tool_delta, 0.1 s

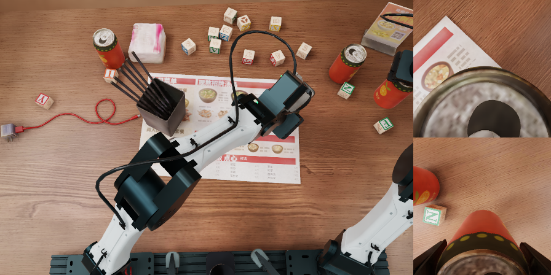R 474 745 399, 8 96 26, 95 0 -33, 64. L 196 812 339, 43 82 37, 65 0 -76, 64. Camera 888, 0 95 32, 100 0 0

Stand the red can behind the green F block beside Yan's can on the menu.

R500500500500500500486 L499504510497499503486
